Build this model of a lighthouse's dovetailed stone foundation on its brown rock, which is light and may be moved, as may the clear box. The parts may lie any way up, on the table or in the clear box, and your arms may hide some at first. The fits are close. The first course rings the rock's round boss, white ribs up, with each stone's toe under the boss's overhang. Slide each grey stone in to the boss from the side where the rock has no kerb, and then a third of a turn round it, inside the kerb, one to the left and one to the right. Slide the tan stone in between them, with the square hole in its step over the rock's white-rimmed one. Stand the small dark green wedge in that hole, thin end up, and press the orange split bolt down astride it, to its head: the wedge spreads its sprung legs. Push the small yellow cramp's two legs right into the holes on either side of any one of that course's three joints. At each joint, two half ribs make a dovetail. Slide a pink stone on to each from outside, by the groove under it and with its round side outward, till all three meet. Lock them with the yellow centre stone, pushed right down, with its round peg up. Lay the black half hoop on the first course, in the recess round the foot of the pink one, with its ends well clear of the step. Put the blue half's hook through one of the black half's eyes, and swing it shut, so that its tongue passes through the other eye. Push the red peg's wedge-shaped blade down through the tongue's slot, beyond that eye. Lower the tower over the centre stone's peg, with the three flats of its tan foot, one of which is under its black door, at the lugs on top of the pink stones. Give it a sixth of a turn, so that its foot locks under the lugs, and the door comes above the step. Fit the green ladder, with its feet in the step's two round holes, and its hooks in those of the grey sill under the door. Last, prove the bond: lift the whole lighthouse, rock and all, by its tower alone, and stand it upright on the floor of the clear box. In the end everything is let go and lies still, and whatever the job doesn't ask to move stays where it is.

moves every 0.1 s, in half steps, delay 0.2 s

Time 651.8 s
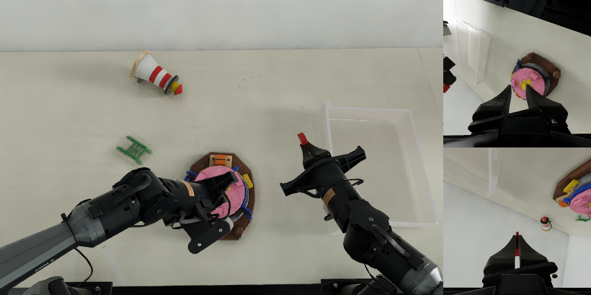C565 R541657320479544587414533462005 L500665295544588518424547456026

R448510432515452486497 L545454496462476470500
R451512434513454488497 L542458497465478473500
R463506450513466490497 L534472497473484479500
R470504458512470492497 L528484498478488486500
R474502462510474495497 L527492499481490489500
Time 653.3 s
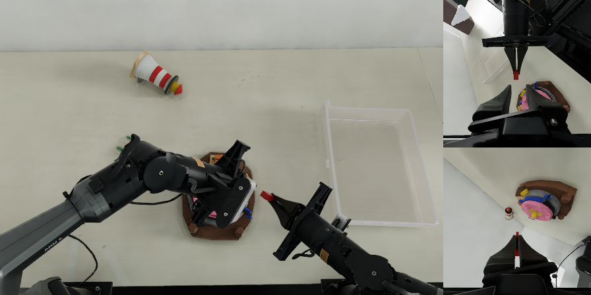C565 R525663296442540571448549430005 L513652295564577505449547428026

R502492501506498500497
R500490503506498500497
R500490500506498500497
R498492499506498500497
R499492502
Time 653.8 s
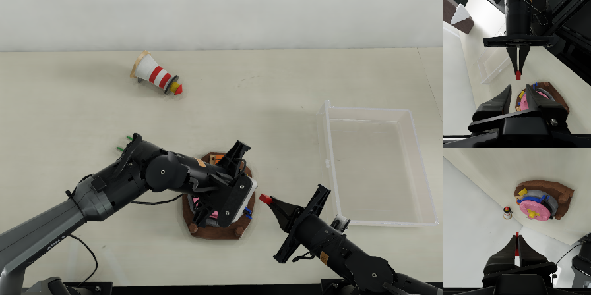C565 R525663296442539571449550430005 L514652295564577504449546427026

R500494503
R502496501
hold
hold
hold
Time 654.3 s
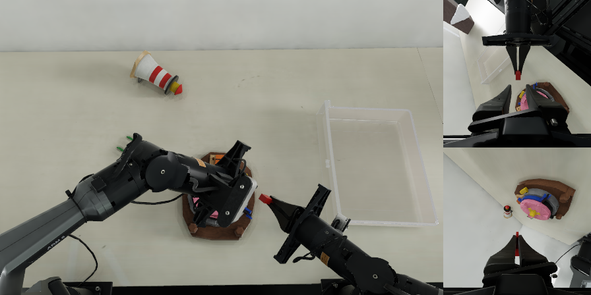C565 R525663296441538571449551431005 L514652295564577504449546427026

hold
hold
L515508495
L530514489
L529512491
L527514496
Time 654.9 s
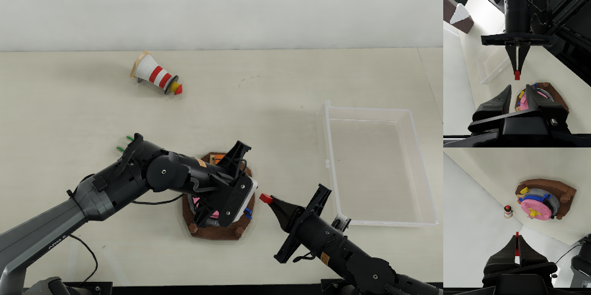C565 R525663296441538572449551431005 L515654294564577503449545426026

L524514502
L520512504506500500500
L517512504
L515510505506500500500
L516510506506500500500
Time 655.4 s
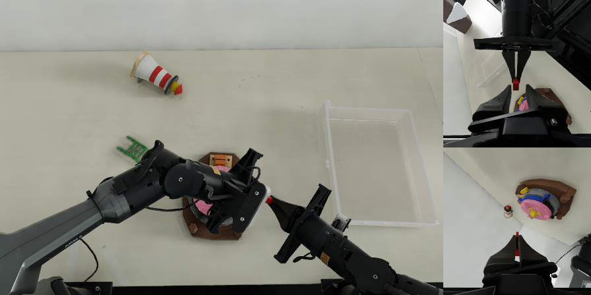C565 R525663296441538571449551431005 L520657293564577503449544426026

L512506505
L512506505
L512508505
L510508506
L509504505
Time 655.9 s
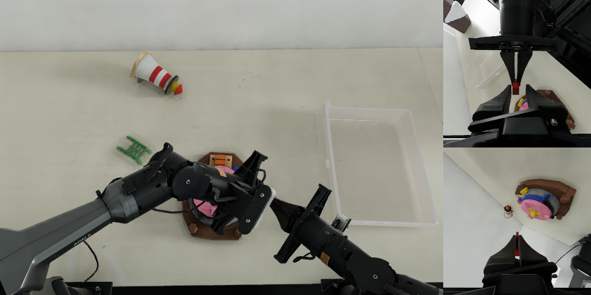C565 R525663296441538571449551431005 L522659293563577503449544426026

L506500505
L505498504506502500474
L503496503506502500474
L503500500503502500488
L501500498503502500490
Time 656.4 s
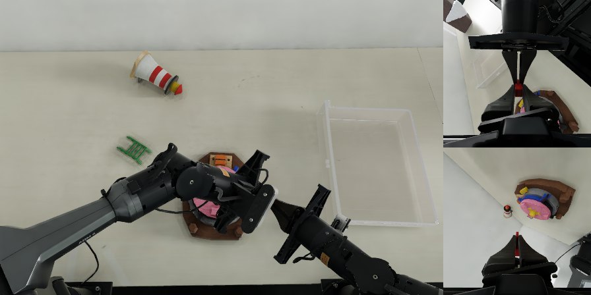C565 R525663296441538571450551431005 L523660294564577504450545426011

L501500498503502500490
L501500498503502500490
hold
hold
hold
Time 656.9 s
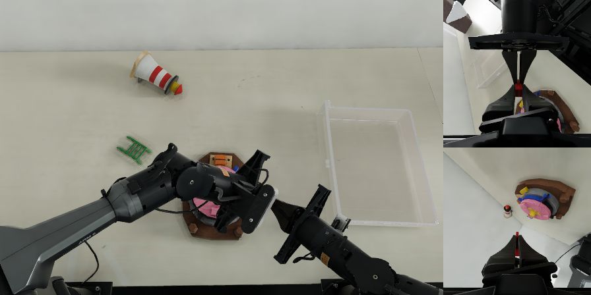C565 R525663296441538571449551431005 L523660294564577504450546427011

hold
R499500502500500500514
R499500502500500500512
R500500500500500500507
L496502505
L496502505
L496500505
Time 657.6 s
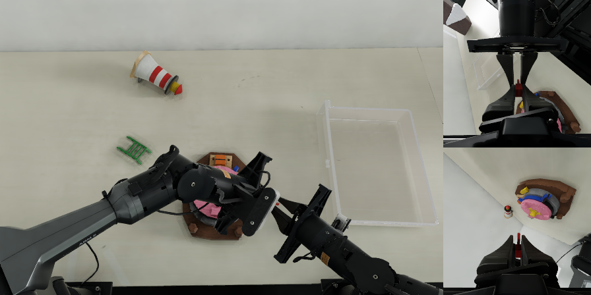C565 R525663296441538572449551431015 L523660293564577504449546428011

L497500503
hold
L486484501
L473470504
L459458502497496500490
L453452499495494503490
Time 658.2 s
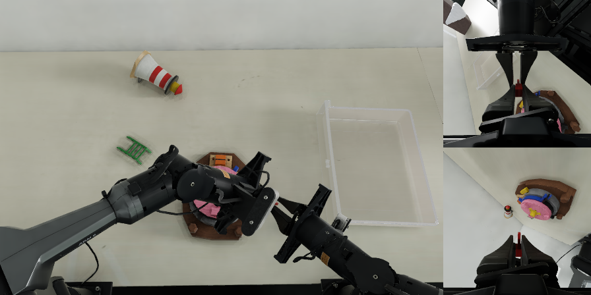C565 R525663296441538572449551431015 L522659294564577504449546427011

L451466505486484507490
L449478514480474512490
L453492521476466513490
L456500523473462514490
L459504526474460512490
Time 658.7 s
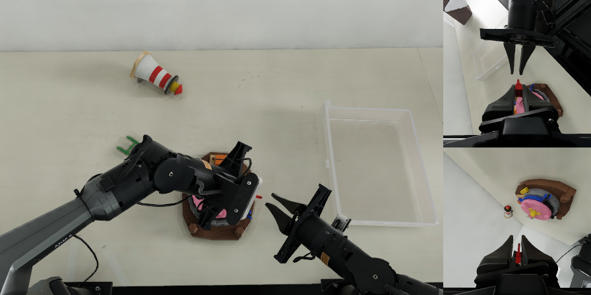C565 R525663296441538572449551431015 L513654296559581504457536417011

L461508527476458513490
L464514527474458515490
L464518527474458515490
L464522527476458516490
L465524528476456516490
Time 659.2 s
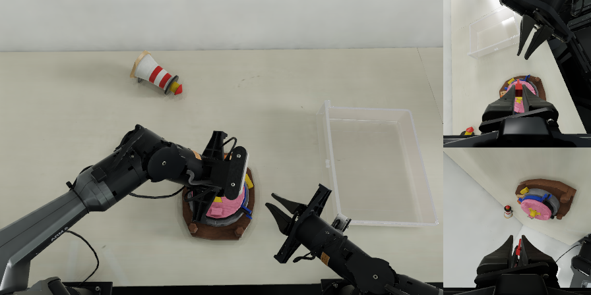C565 R525663296441538572449551431015 L506656301550586506481517403011

L465526528479456516490
L464526530479456516490
L464526530479454516490
L464526530480454517490
L463528528481454516490
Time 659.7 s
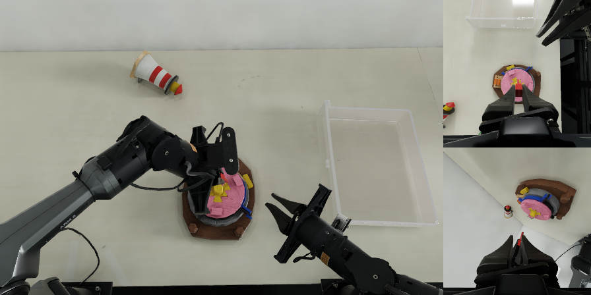C565 R525663296441538572449551431015 L500661306539592506511502401011

L463528528483454517490
L463528528483454517490
L463528528483454517490
L461530527486452517490
L462532526487452518490
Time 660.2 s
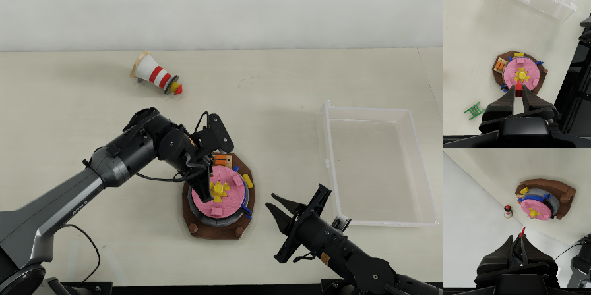C565 R525663296441538572449551431015 L493668313526596505545493411011

L462534526487452518490
L459536526487454518490
L462536523489458519490
L466534521490464518490
L473530516491470516490
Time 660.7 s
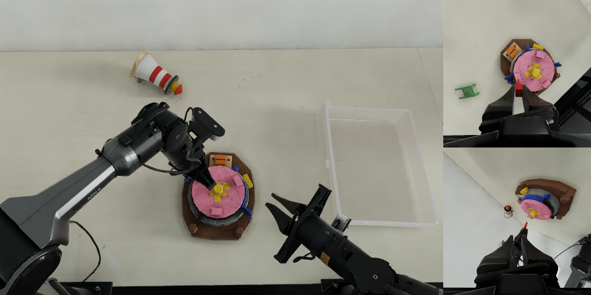C565 R525663296441538572449551431015 L487675317514599503570492429011

L480518512494480510490
L485514508495486509490
L489514507496490507490
L489516507495492509490
L489516507495494509490
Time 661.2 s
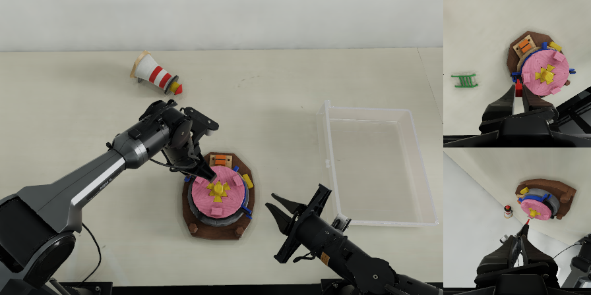C565 R525663296441538572449551431015 L484680320508600501579494439011

L488516505495494509490
L488514505496494507490
L490512505496494507490
L490506505498496506490
L492502503
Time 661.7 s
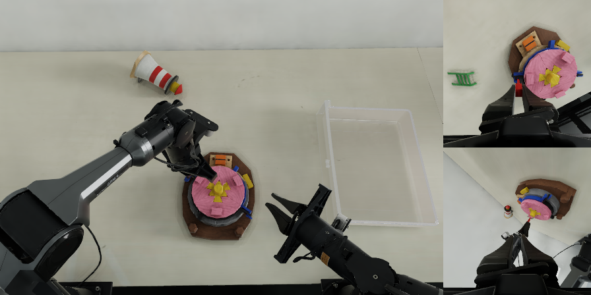C565 R525663296441538572449551431015 L483684320504600498582495442011

L493498505
L493498505
L493498505
L492498503
L493498502
L497500500
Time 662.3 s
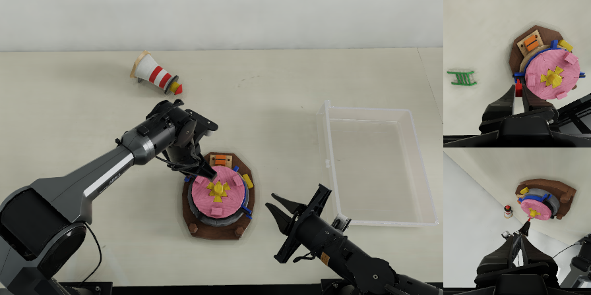C565 R525663296441538572449551431015 L483684320503600498582496443011

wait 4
L501504498
L501510498501500498490
L501514498
L498518496
L500518497
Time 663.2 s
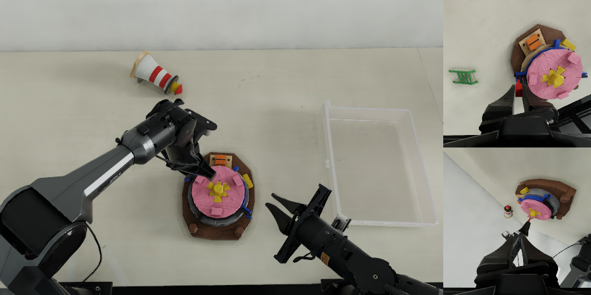C565 R525663296441538572449551431015 L482684320502600497582496443011

L501516498
L501516498
L501516498
L501516498
L501516498
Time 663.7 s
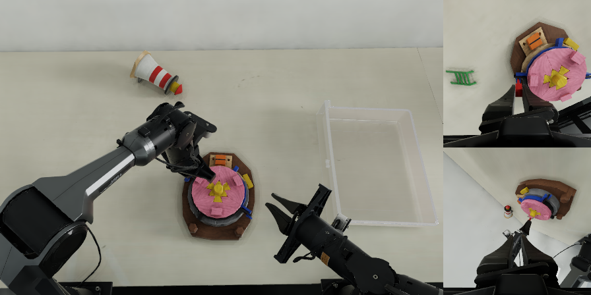C565 R525663296441538572449551431015 L482686320503600497582496443011

L500514497
L500510497
L500508497
L501508498
L501508498
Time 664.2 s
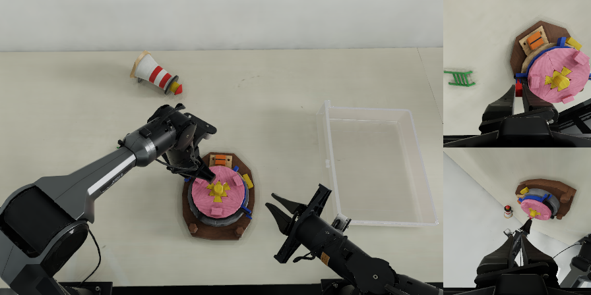C565 R525663296441538572449551431015 L482688320503600497582496444011

L500506500
L500506500
hold
hold
hold
hold
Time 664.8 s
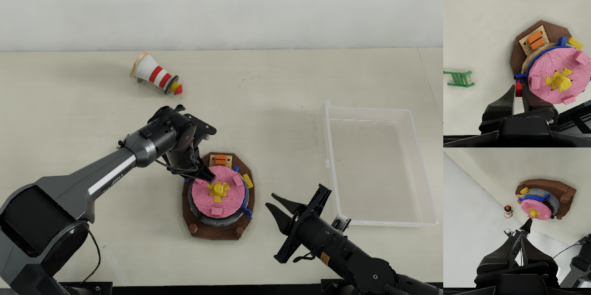C565 R525663296441538572449551431015 L482688320503600498582496444011

hold
L501508498
L501516498
L500516500
L500516500499498502490
L502514501
L502514501
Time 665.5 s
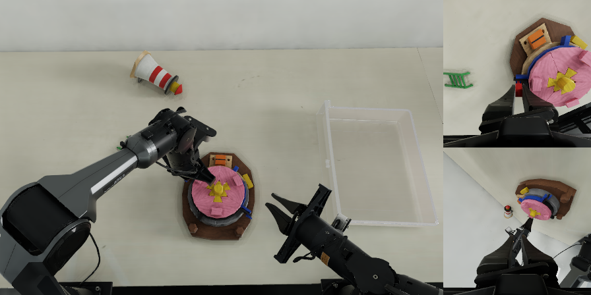C565 R525663296441538572449551431015 L482691320502600497583496444011

L502514501
L500514500
L500510500
L500506500
L500506500
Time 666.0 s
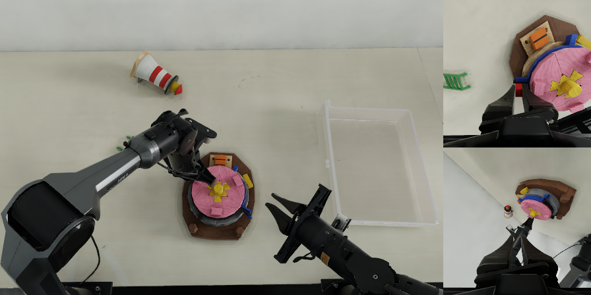C565 R525663296441538572449551431015 L482693320502600497583496444011

L500506500
L500506500
L500506500
L500506500
L500506500
L500506500
L500506500
L500506500
L500506500
L500504500
L500508500
L500510500
L500510500
L500510500
L500510500
L500510500
L500510500
L500510500
L500510500
L500510500
L500510500
L500510500
L500510500
L500510500
L500510500
L499504502
L496496502
L496498502500498500514
L497498500500498500509
L499498502500500500505
L499496502
L499494502
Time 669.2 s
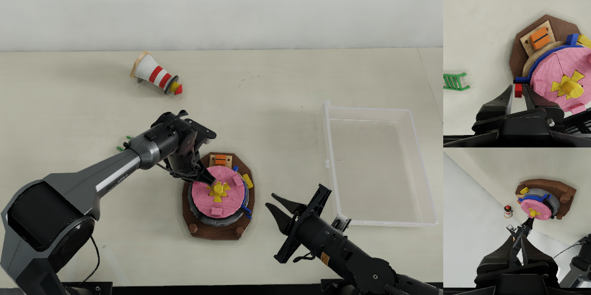C565 R525663296441538572449551431015 L482694320502600497583497444020

L499494502
L499494502
L500494500
L500494500
L499476502
L500458503
L505454504498496493500
L512458505497494485500
L521474513494488474507
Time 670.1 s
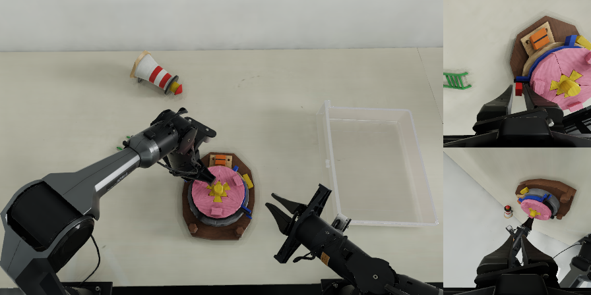C565 R525663296441538572449551431015 L481691321502600497583496445020

L530486518490484465507
L535492527491480458514
L537498537491476455511
L535500548494474455514
L533500554495472456510
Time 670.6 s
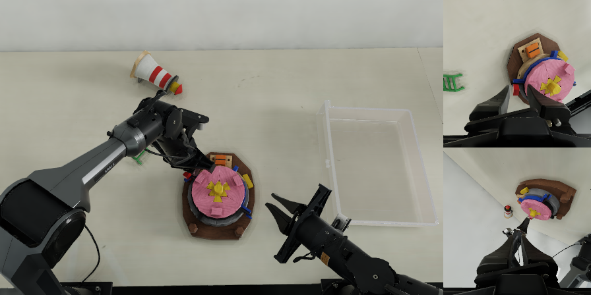C565 R525663296441538572449551431015 L485687325524597492587475457036

L528496563499470457513
L522492569501470459509
L513490577503468460511
L505490583504466461508
L496488588507462464512
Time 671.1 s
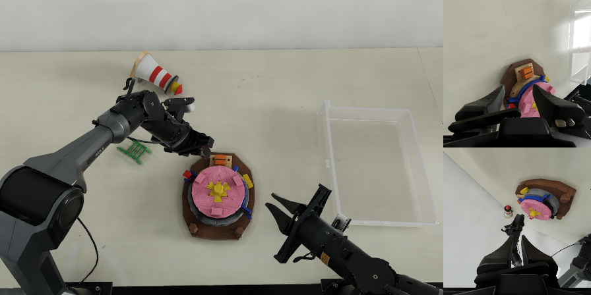C565 R525663296441538572449551431015 L489687337551586497583450476057

L490488592509462465508
L480488591509462468510
L473490590509462471507
L478490568507472480500
L473492566507472482500
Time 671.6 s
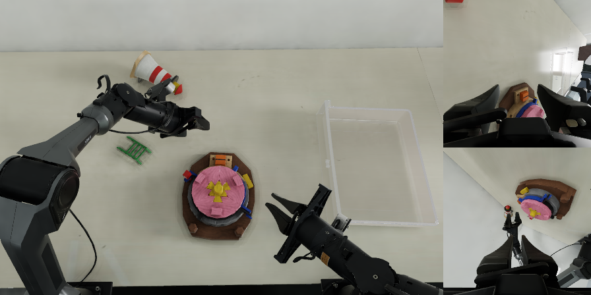C565 R525663296441538572449551431015 L485686355567572516574432496075

L467492569507470482500
L468494562507472482500
L460496566506470484500
L453496568507468485500
L455496562507470485500
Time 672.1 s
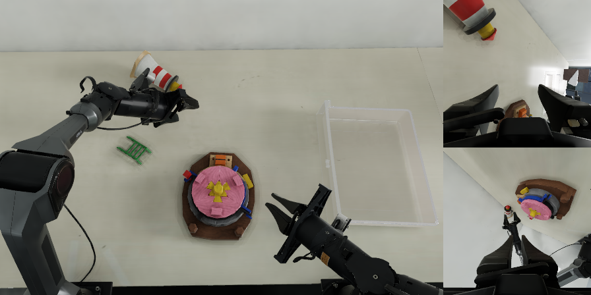C565 R525663296441538572449551431015 L477685367570564533566425507075

L448498561506470487500
L443500564506468487500
L444500560508470488500
L441502557506470490500
L444504550505472491500
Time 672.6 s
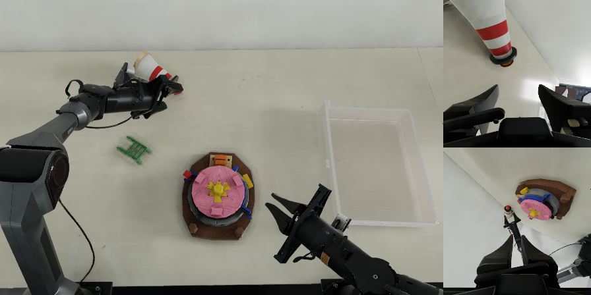C565 R525663296441538572449551431015 L466686379566557550556419518075

L451502545504474493500
L458502537505478494500
L472500526504486495500
L479500524504488495500
L483502523503490497500
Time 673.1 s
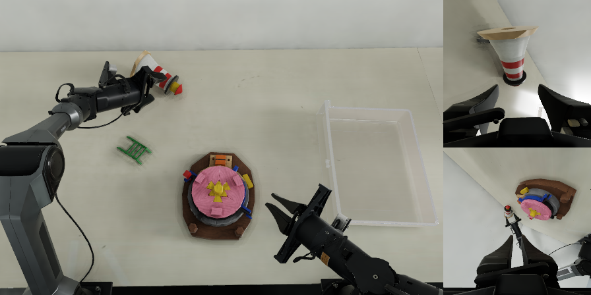C565 R525663296441538572449551431015 L455688387559553561548416526075

L483502520503490497500
L483502520503492497500
L484500518504492498500
L484500518504492498500
L486500517503492500500
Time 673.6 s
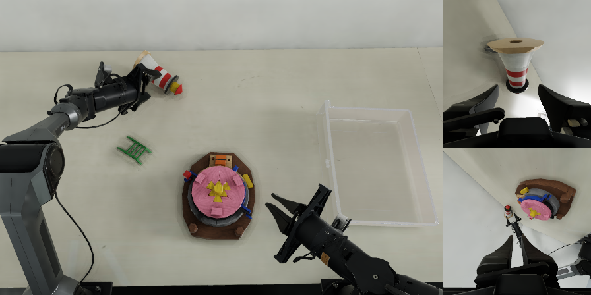C565 R525663296441538572449551431015 L453689390556552564546416528075

L489500517501494498500
L492498512
L495496509
L498496506
L499496504
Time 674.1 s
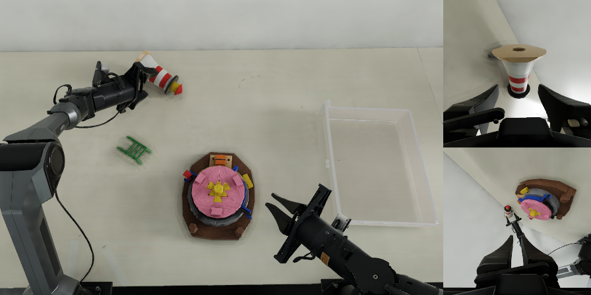C565 R525663296441538572449551431015 L451690392555551566545415529075

L499496504
L499498504
L499498504
hold
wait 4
L507506516
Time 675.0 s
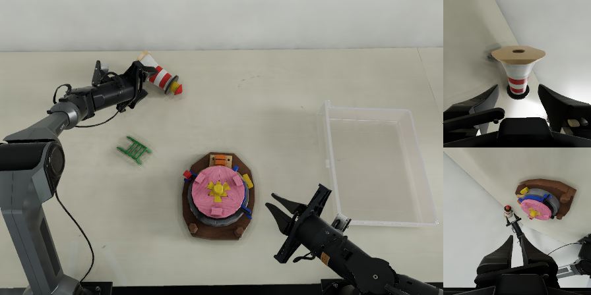C565 R525663296441538572449551431015 L450690393554551567544415529075

L512514529
L515516531
L518520526
L523518517
L524516512
L521512510
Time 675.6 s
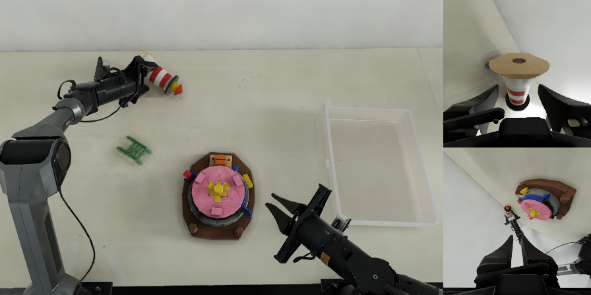C565 R525663296441538572449551431015 L451692399553550568542414530075

L519512508
L519510508
L519512508
L517510504
L514506502
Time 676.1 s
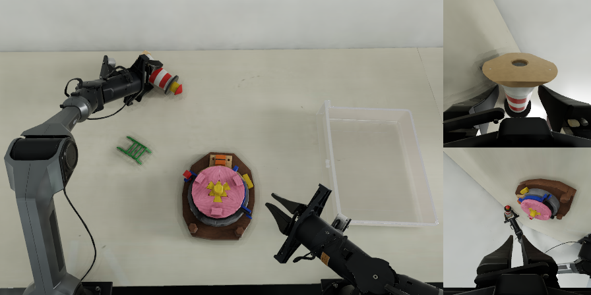C565 R525663296441538572449551431015 L453694402554550568542414530075

L511504499
L510502498
L510502495
L510502495502502504467
L508502497502502504467
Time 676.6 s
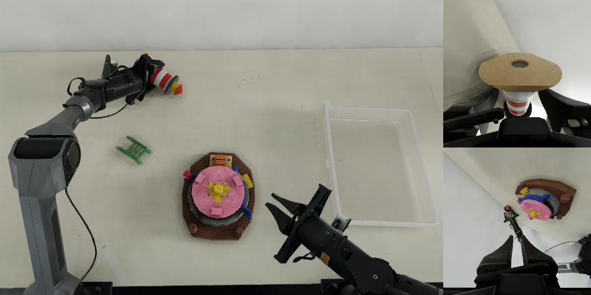C565 R525663296441538572449551431015 L454695403554550568543415530075

L505502497500502503481
L504500495502502501488
L504500495502502501488
L503500497502502501488
L503500497
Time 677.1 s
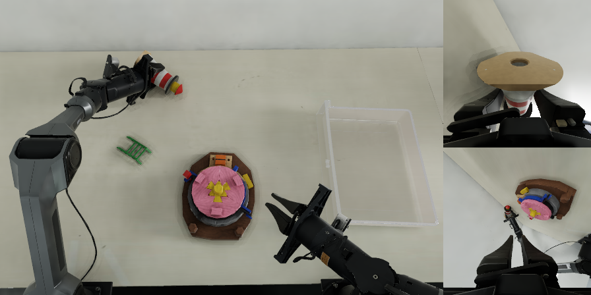C565 R525663296441538572449551431015 L454695403553550568544415529055

L503502497
L503502497
hold
hold
hold
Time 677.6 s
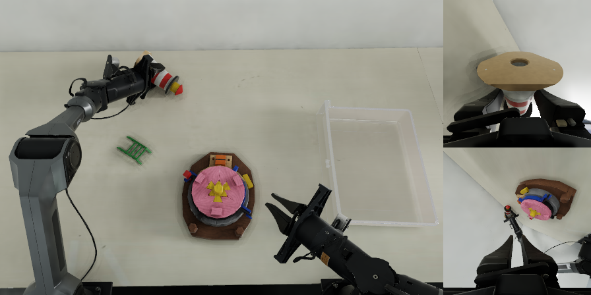C565 R525663296441538572449551431015 L454695402553550568544415528055

R507490516499508504500 L501482498
R515478534499518507500 L503462497
R527464555498530512500 L528444489497508492490
R535454567495538515500 L551424483496514483490
R537456568495538515500 L567414473494520479490
R536460562495536515500 L576408470494524476490
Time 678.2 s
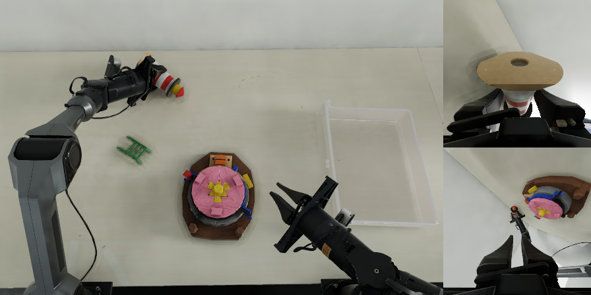C565 R529657304450535579438549439015 L458694399556553563544416531055

R533466557495534512500 L576408470495524475490
R523478538496522507500 L548424483500516482490
R526478543496524507507 L544430480496516483490
R531472556497528510507 L547430472493518484490
R533466563497532510500 L552428463492520482490
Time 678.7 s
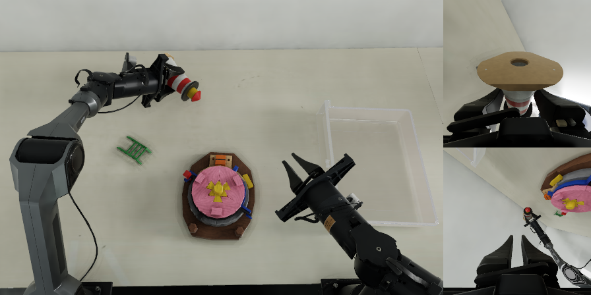C565 R534649314464533587423543452018 L472687392571550549540413531055

R527466570497532510521 L555430457490522484490
R520470575495530509521 L553434456490522484490
R516472582494530508509 L550438456487522484490
R513482559495522506500 L533444473493514486490
R493498554493516502522 L524452478495512490490
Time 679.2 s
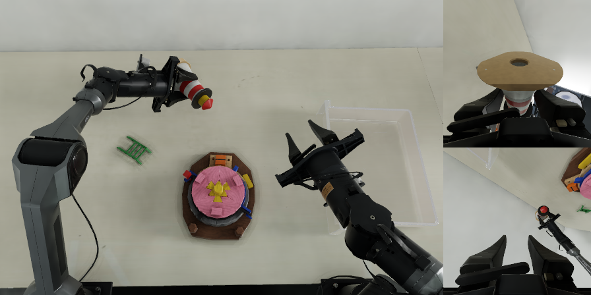C565 R537642329480533592413538467042 L483682381581548532537414535055

R476504559493512499522 L520460480495510490490
R464506569491510498510 L521466478494510492490
R474506549494506500500 L516464487497508492490
R465514541494502498519 L508464497499504492490
R452522538494498495519 L502466504501500493490
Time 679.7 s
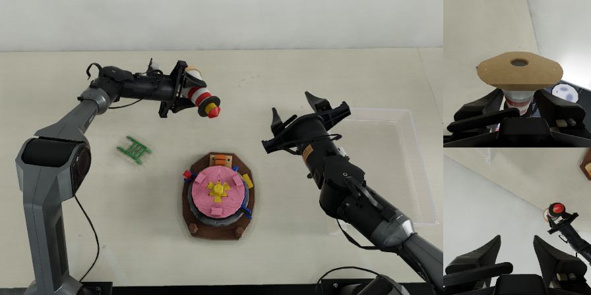C565 R532642342487538592412537472063 L488681375585548522538415538055

R438528545494496492509 L498466509502498494490
R454522529497498495500 L497466510502498494490
R454526524497496495500 L497466510502498494490
R446528523497494492500 L498470509
R433534527497492492500 L499476507
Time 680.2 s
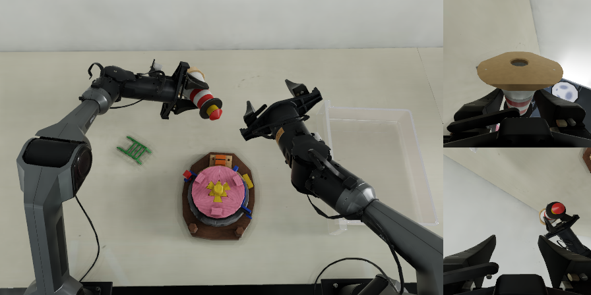C565 R522647349486542590414540468081 L489680375586547520537415538055

R450526518498494493500 L498482506
R451530514498492493500 L497488503
R444532513498492490500 L497494503
R432540515498490490500
R448530508499492492500
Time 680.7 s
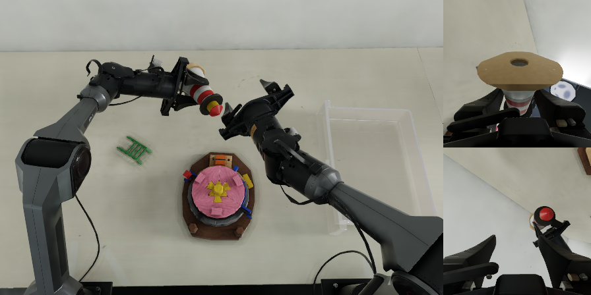C565 R510655353483545587419543461081 L489677375587545521536414537055

R452532507499492492500
R454532508501492493500
R453532509500492494500
R458530509500492494500
R469520505500494497500
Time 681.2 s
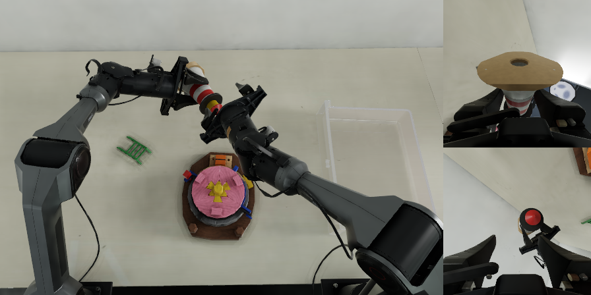C565 R499663355479548585424548455081 L489677376587545521536414537055

R476516506500494497500
R481514507
R481514507501496498500
R481512507
R482510506500496500500
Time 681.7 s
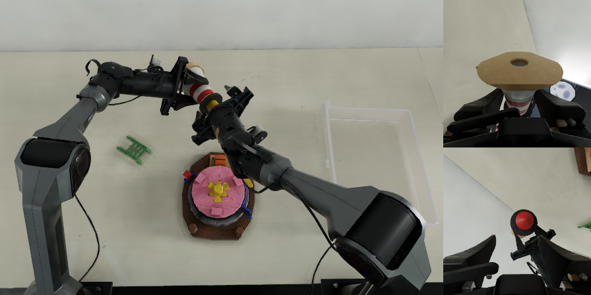C565 R494667357478549585427549453081 L489677376587545521536414537055

R485510505500496500500
R485510505
R486508504498496499500
R490504502
R493502499
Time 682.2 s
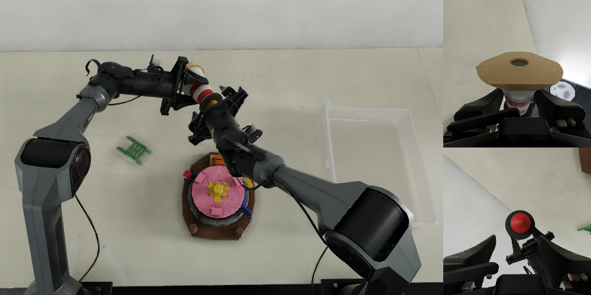C565 R492670358477549584429551451081 L489677376587545521536414537055

R494502498
R494502498
R496500499
hold
hold
